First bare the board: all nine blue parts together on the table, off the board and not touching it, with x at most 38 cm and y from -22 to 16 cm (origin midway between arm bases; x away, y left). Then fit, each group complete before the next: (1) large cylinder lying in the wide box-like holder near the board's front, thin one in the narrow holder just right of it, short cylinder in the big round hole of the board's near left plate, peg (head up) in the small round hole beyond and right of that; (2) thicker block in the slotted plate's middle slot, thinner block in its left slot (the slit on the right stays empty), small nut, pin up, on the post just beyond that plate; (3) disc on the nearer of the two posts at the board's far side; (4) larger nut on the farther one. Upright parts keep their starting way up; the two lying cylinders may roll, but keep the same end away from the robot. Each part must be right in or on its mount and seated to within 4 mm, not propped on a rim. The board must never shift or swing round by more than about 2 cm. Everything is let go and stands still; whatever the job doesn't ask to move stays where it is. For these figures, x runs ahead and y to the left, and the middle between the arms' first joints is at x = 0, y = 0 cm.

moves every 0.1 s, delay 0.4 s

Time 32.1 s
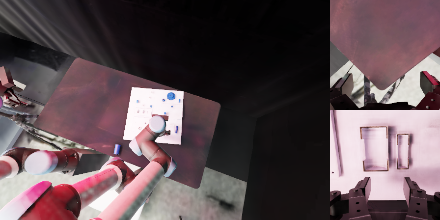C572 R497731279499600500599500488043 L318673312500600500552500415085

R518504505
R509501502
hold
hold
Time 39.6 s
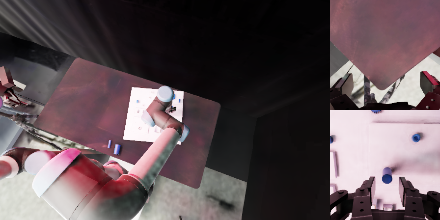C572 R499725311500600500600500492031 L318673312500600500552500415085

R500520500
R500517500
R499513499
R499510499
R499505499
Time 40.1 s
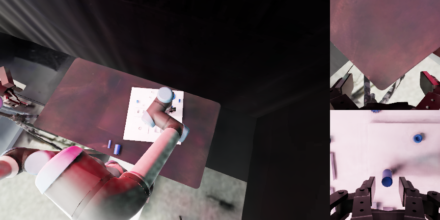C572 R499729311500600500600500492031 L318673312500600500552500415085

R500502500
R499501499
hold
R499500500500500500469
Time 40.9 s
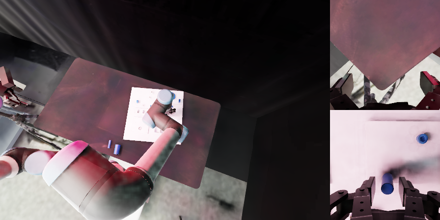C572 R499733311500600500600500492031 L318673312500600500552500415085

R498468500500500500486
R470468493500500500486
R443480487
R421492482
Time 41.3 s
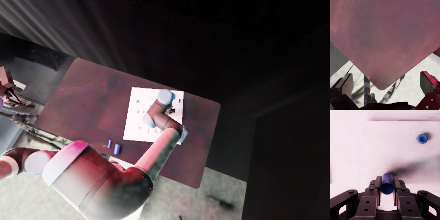C572 R499732311500600500600500492014 L318673312500600500552500415085

R420496482
R418500481
R419500482
R419500481
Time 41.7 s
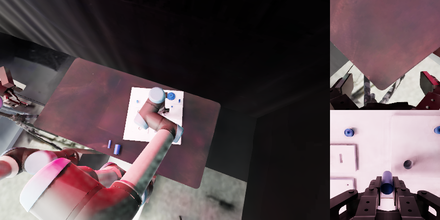C572 R482723307500600500600500492014 L318673312500600500552500415085

R419499481
R422503481
R424507482
R448519486
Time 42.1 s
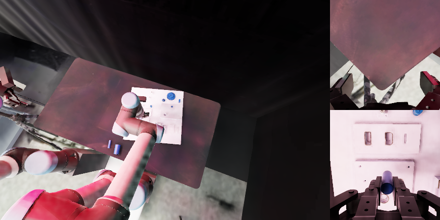C572 R452723300500600500600500492014 L318673312500600500552500415085

R470529491
R492528497
R497519498
R500509499
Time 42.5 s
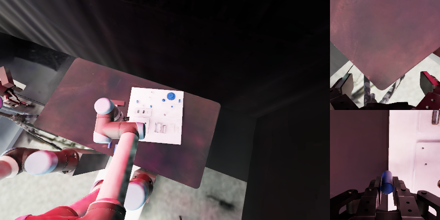C572 R425726294500600500600500492014 L318673312500600500552500415085

R500506499
R500504499
R500502499
hold
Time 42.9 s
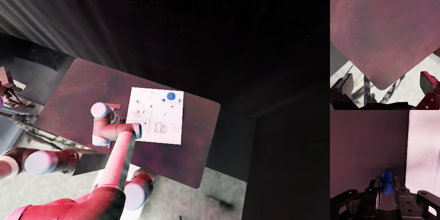C572 R424733293500600500600500492014 L318673312500600500552500415085

hold
R500501500500500500514
R500500500500500500513
R500490499500500500513
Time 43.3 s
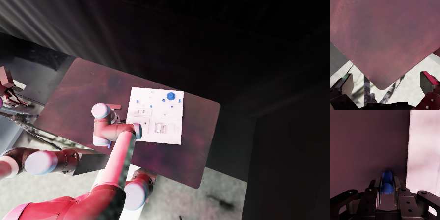C572 R423734293500600500600500492014 L318673312500600500552500415085

R500480499500500500507
R518473507
R536474514
R558484521
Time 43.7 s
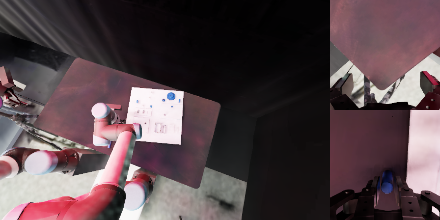C572 R424734293500600500600500492027 L318673312500600500552500415085

R565493524
R571500526
R571500526
R572500526
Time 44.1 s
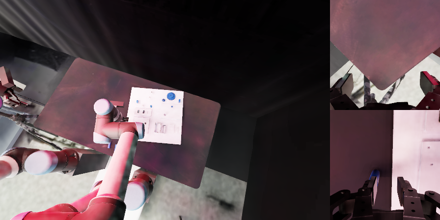C572 R434725297500600500600500492027 L318673312500600500552500415085

R571500526
R571500526
R571501526
R572501526
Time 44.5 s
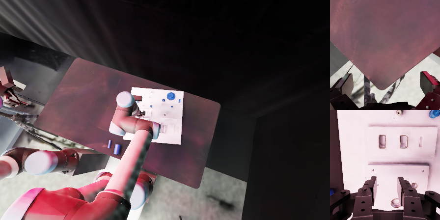C572 R460725306500600500600500492027 L318673312500600500552500415085

R572502525
R567503523
R562505522
R544510516
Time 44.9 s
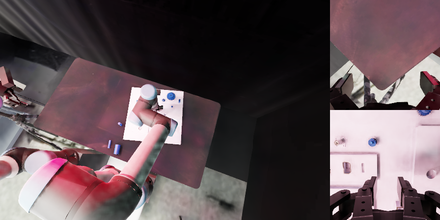C572 R486726316500600500600500492027 L318673312500600500552500415085

R529515510
R512511504
R506504502
hold
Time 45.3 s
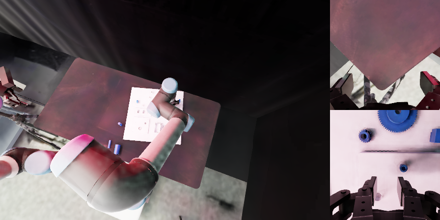C572 R508727324500600500600500492027 L318673312500600500552500415085

hold
hold
hold
hold
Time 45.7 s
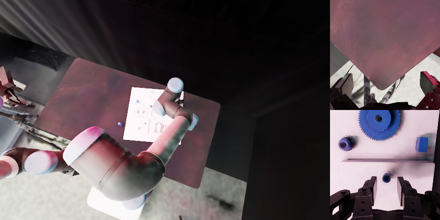C572 R511730325499600500600501492027 L318673312500600500552500415085

R499510500
R497520500
R497520499
R497513499
R498506499
R498504499
R498502499
R498502499
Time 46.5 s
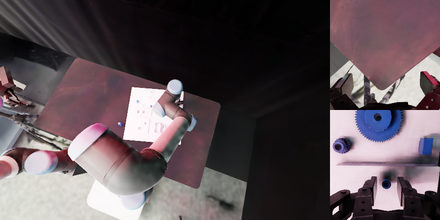C572 R511735325500600500600500492027 L318673312500600500552500415085

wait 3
R500500500500500500473
R500500500500500500473
R500499500500500500473
R500499500500500500487
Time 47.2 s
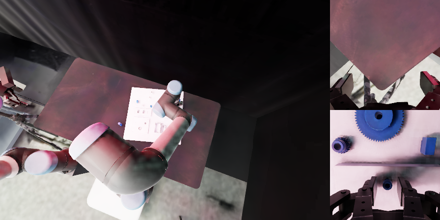C572 R511736325500600500600500492027 L318673312500600500552500415085

R500485500500500500489
R500472500500500499489
R482460496500500499489
R465459492
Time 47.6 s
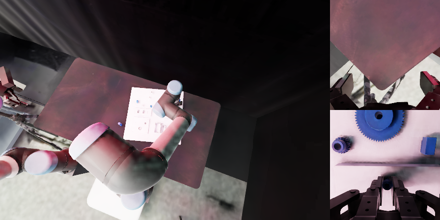C572 R511736325499600500600501492011 L318673312500600500552500415085

R443472487
R434487484
R427498482
R427497482
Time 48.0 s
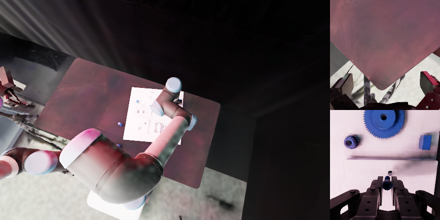C572 R505725323500600500600500492011 L318673312500600500552500415085

R427498482
R427498482
R427498482
R427497482
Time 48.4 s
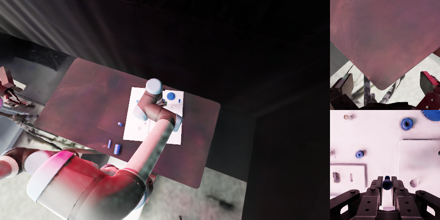C572 R480722317500600500600500492011 L318673312500600500552500415085

R427498482
R428498482
R436512484
R444524486
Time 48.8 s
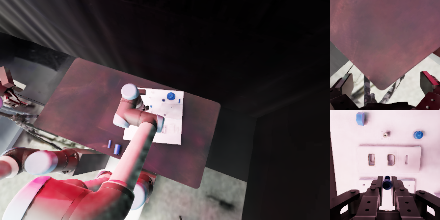C572 R452722310500600500600500492011 L318673312500600500552500415085

R467535491
R485534495
R499526499
R500518499
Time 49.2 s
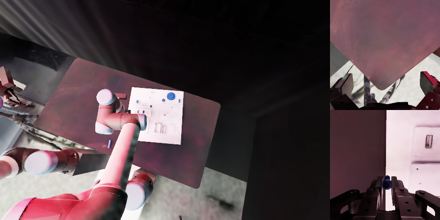C572 R428726304500600500600500492011 L318673312500600500552500415085

R500509500
R500506500
hold
hold
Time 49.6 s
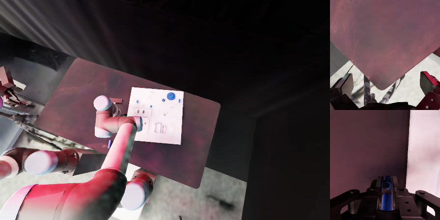C572 R424736303500600500600500492011 L318673312500600500552500415085

hold
hold
R500499500500500500516
R500499500500500500516
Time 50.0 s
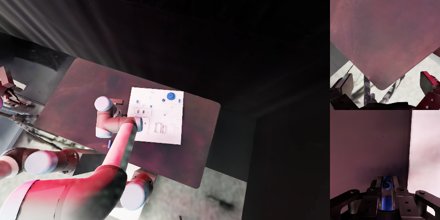C572 R424738303500600500600500492011 L318673312500600500552500415085

R500489500500500500516
R500479500500500500509
R517468506
R534464512
R556475520
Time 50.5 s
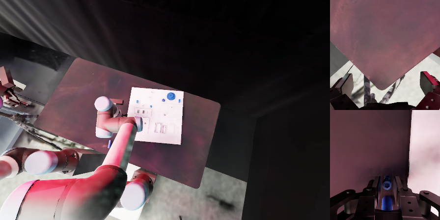C572 R424737303500600500600500492027 L318673312500600500552500415085

R565488523
R572498525
R572498525
R573498525
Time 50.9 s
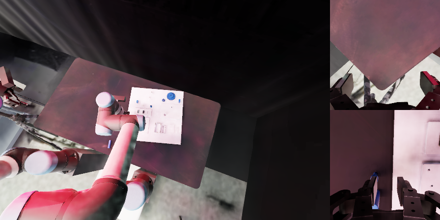C572 R434726306500600499600500492027 L318673312500600500552500415085

R573499525
R573499525
R573499524
R573499524
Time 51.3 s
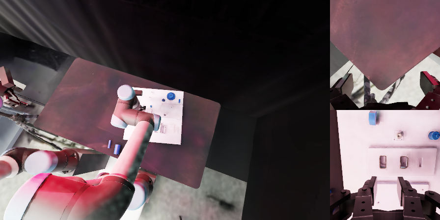C572 R460726315500600500600500492027 L318673312500600500552500415085

R572499524
R573499524
R573499523
R569501522
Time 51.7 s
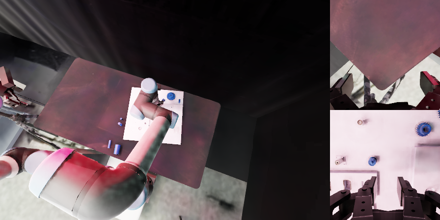C572 R487726324500600500600500492027 L318673312500600500552500415085

R564504520
R545510514
R530515509
R512511504
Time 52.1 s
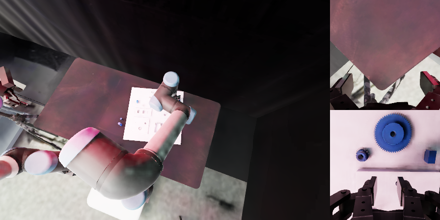C572 R512726333500600500600500492027 L318673312500600500552500415085

R507504502
R502499500
R502499500
hold
